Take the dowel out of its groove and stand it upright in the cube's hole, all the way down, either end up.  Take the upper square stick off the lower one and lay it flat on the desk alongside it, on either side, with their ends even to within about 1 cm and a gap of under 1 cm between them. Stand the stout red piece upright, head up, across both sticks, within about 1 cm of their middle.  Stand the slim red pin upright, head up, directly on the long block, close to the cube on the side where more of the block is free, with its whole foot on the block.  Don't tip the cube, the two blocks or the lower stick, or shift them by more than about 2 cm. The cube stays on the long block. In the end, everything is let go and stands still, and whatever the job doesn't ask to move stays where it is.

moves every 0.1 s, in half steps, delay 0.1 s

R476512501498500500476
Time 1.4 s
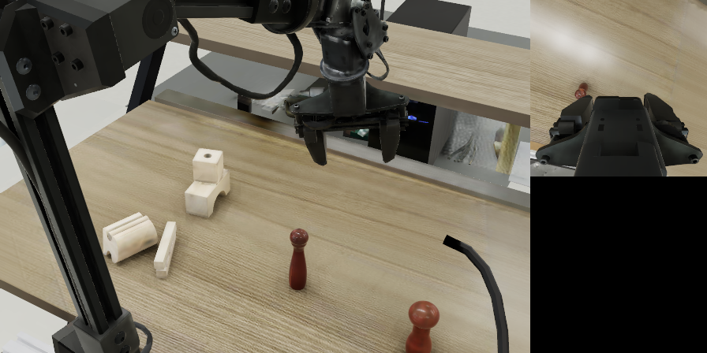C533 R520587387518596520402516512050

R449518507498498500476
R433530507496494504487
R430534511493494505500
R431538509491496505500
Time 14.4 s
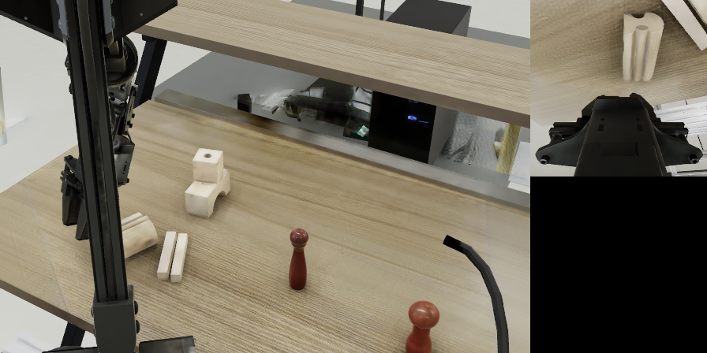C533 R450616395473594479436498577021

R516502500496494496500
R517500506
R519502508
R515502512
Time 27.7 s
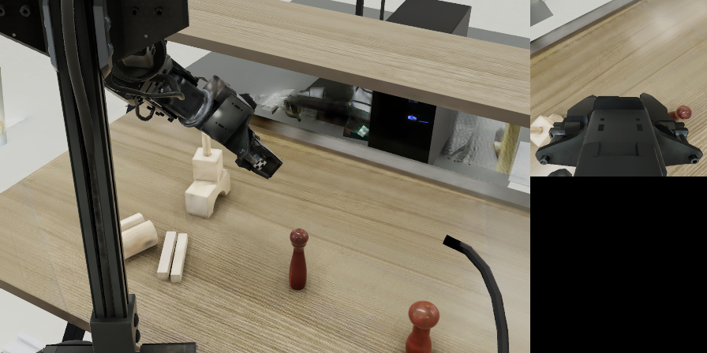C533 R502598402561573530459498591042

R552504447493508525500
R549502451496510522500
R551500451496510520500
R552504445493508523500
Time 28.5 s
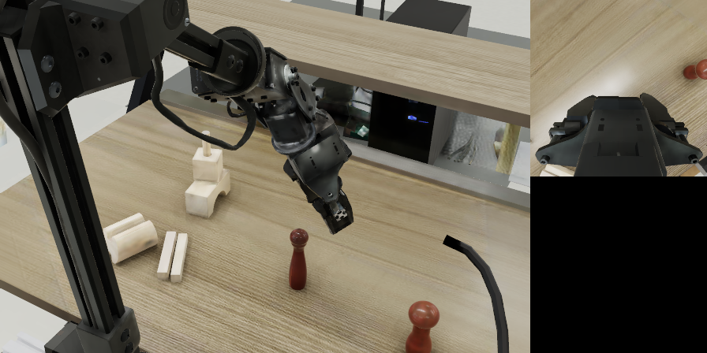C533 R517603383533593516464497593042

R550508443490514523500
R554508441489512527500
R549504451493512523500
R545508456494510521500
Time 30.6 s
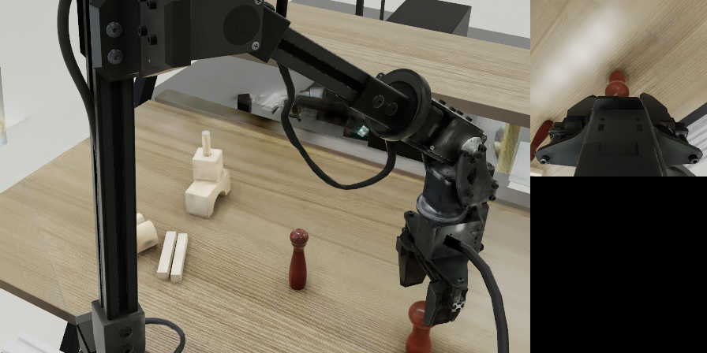C533 R534609362500600499475501597042

hold
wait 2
R497516508502496498500
R496534516502494496500
R495538513
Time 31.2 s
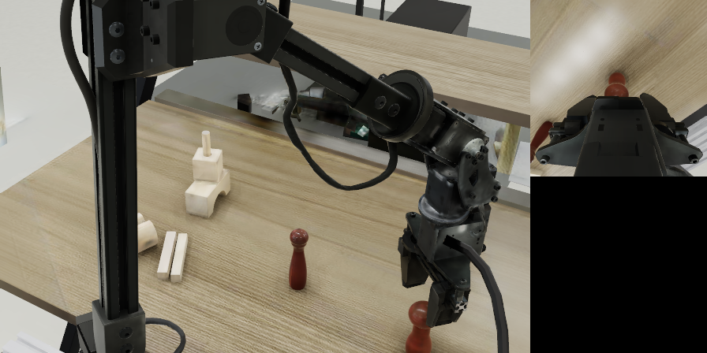C533 R536611363503600501474500597042

R491532505
R494520503
R496512502
R496508502502500502477
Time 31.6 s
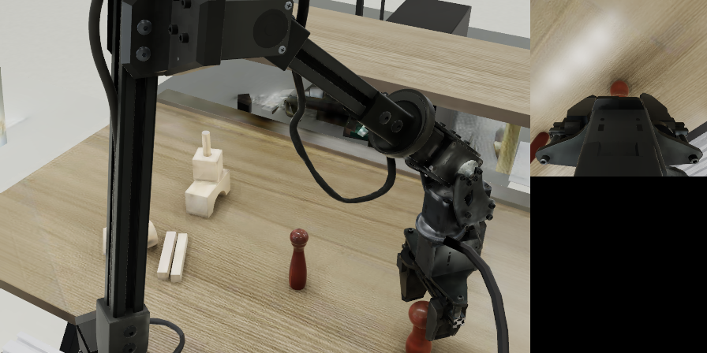C533 R535615363502600500473500596042

R496504504502500500477
R496504502500500500487
R496504502500500500492
R496502502500502500492
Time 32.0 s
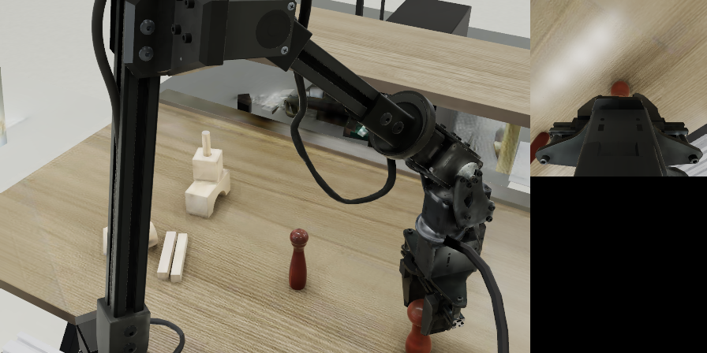C533 R535615363501600501473500596027

R496502502500500500492
R500482498498496498490
R503460494496494496490
R482460500496490498490
R461466506498486500490
R442474514500482500490
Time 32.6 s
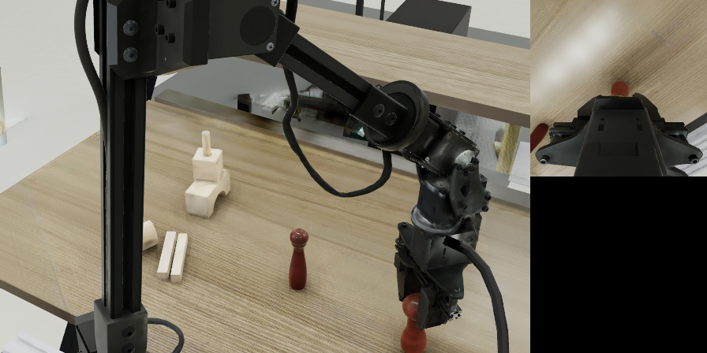C533 R532612363500600498468501595027

R430480519500482500490
R438484518500484498490
R438488516498480498490
R432490515498478500490
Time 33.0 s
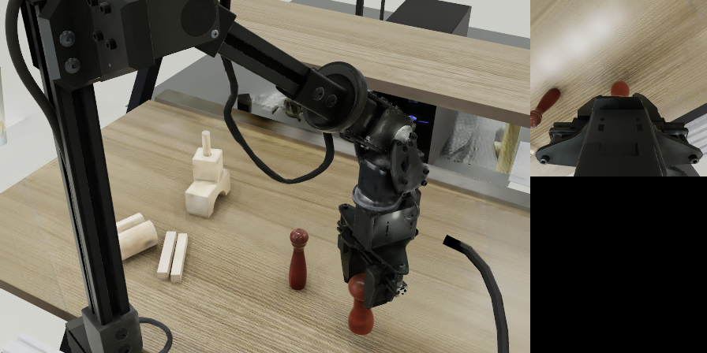C533 R519610366500600498456502590027

R430492517500478500490
R431490521500476498490
R429492525500474498490
R433492525502476498490
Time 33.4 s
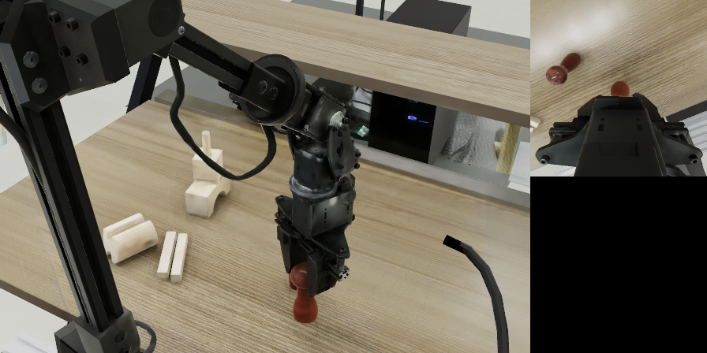C533 R505609370500600498443502582027

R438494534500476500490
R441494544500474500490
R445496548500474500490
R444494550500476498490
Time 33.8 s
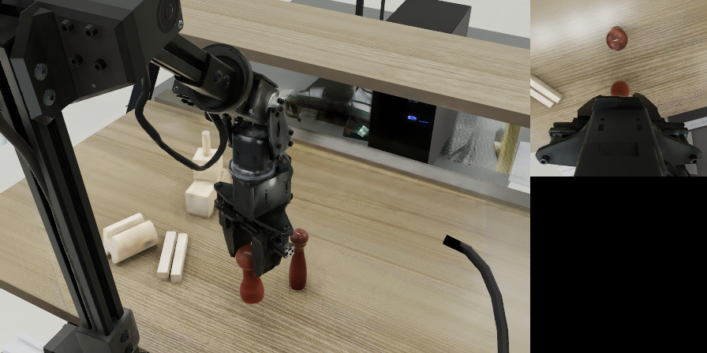C533 R494608377501600500431501572027

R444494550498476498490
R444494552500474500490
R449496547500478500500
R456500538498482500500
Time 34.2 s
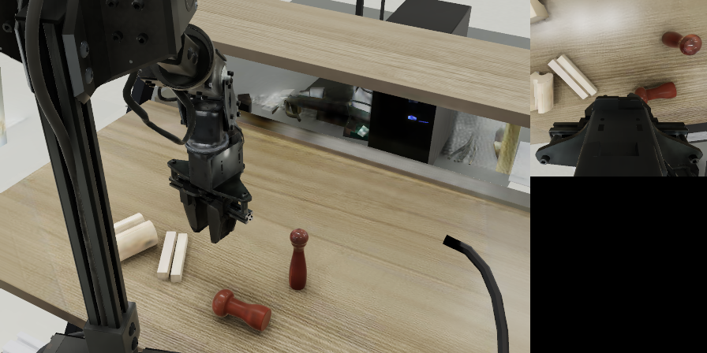C533 R484608387501600500421501561017

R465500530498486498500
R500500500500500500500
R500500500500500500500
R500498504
